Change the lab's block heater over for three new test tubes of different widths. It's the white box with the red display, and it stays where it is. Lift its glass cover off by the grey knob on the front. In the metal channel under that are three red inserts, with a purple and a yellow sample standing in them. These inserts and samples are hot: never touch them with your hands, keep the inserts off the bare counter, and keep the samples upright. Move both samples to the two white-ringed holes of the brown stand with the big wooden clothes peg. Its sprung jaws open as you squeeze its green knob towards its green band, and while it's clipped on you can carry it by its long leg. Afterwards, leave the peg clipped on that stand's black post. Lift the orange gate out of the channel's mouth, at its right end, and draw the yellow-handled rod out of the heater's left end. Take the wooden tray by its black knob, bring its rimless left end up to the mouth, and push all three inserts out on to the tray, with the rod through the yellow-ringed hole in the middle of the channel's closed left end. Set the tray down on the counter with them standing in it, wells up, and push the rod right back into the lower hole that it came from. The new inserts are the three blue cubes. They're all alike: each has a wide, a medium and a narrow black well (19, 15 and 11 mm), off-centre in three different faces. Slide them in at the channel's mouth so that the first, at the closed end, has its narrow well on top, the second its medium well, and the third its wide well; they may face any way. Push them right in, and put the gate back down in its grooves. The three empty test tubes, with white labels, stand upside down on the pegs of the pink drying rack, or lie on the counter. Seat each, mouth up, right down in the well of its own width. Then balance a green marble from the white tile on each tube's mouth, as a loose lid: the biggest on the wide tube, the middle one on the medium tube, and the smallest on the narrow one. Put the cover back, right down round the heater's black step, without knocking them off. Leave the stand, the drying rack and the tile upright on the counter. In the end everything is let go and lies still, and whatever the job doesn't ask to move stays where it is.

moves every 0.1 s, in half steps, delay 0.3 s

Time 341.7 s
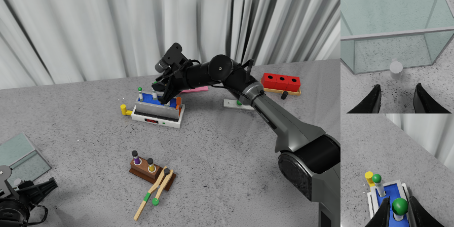C552 R489632379426557537545500589016 L412643305455565561581501559033

R496512498
R496510498
R496504500
R494500499
R494500499
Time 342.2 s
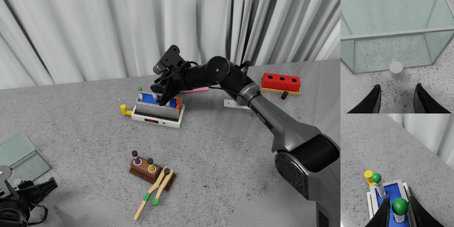C552 R489634379427557536544500590016 L412643305455565561581501559033

R496500500
hold
hold
hold
R500500500500500500514
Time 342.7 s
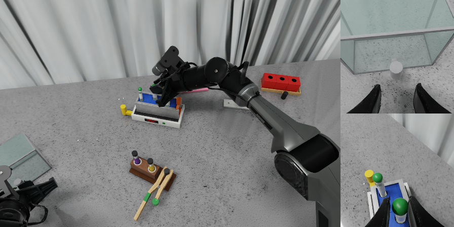C552 R488634379427557536544499590016 L412643305455565561581501559033

R500500500500500500513
R500500500500500500507
hold
hold
hold
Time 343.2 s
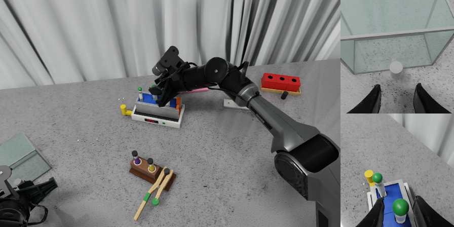C552 R488634379427557536544499590027 L412643305455565561581501559033

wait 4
R509482495
R517464490
R526450485
R534436484
R555448493497508496506
R573468499493516491506
R588496505488522486500
R594520507486526484500
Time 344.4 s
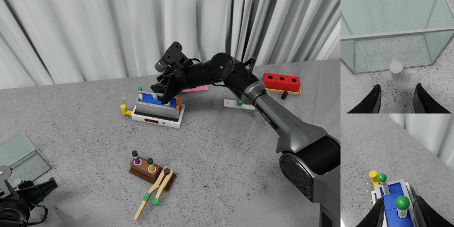C552 R491629377427558536544500590029 L412643305455565561581501559033

R592534507484526484500
R592540507484526484500
R594538509484526484500
R594536509486526486500
R594538507486524484500
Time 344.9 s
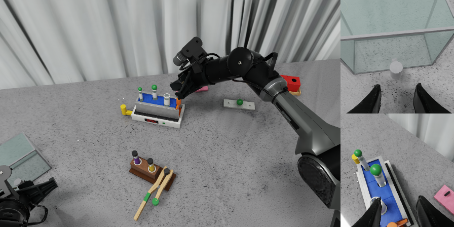C552 R508630378438567542558503581033 L412643305455565561581501559033

R594542505486524484500
R596544506484524484500
R570534502488518486500
R570534502488518486500
R576538503488520486500
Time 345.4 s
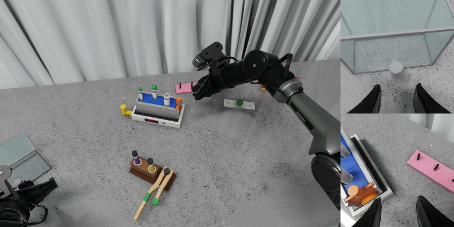C552 R523636380450574544570505571033 L412643305455565561581501559033

R590546503486524484500
R572536503488518486500
R572536501488518484500
R578540501486518484500
R586546502484520482500
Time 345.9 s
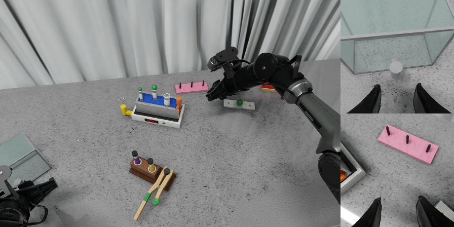C552 R538642381462581545580505560033 L412643305455565561581501559033

R574542501486518484500
R567542498486516486500
R559544497486514486500
R557544497486512486500
R553542496488510486500
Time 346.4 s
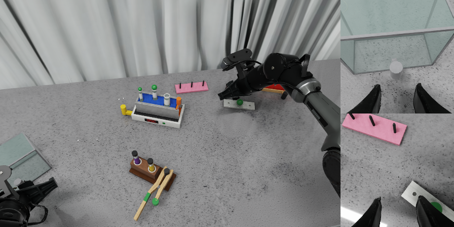C552 R549645382471585544586503550033 L412643305455565561581501559033

R549538496487510488500
R543536495487508488500
R541534495487508488500
R539532495489506489500
R539528497491506489500
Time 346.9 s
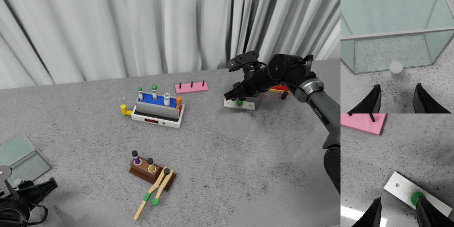C552 R555648382477587543590502544033 L412643305455565561581501559033

R539526497491506489500
R533526496491504489500
R529526495491504491500
R525522495493502491500
R523520495493502491500
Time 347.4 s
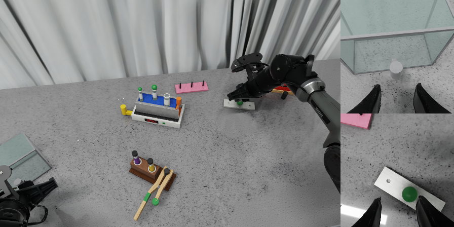C552 R558650382479589542591502542033 L412643305455565561581501559033

R523520495493502491500
R523520495493502491500
R519518496495502493500
R512512497497500496500
R506506499
